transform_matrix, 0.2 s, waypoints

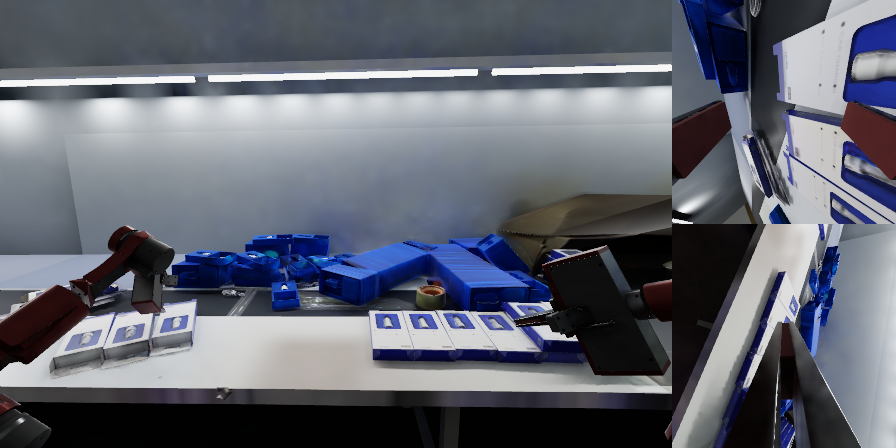R 558 -315 176, 71 50 -50, 41 29 87, 0. L 894 471 100, 71 20 -67, -65 -18 -74, 91. Base. Camera 70 0 432, 98 -1 -18, -1 -100 -1
right matrix: -0.574 0.407 0.710 0.558 0.819 0.289 0.496 -0.315 -0.003 0.866 -0.499 0.176; gripper: 0.000
left matrix: 0.266 -0.649 0.713 0.894 -0.964 -0.177 0.198 0.471 -0.002 -0.740 -0.673 0.100; gripper: 0.091
base: 0.000 0.000 0.000

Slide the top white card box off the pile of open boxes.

right matrix: -0.574 0.408 0.710 0.558 0.819 0.289 0.496 -0.315 -0.003 0.866 -0.500 0.176
left matrix: 0.274 -0.614 0.740 0.889 -0.962 -0.176 0.211 0.457 0.001 -0.769 -0.639 0.108; gripper: 0.092
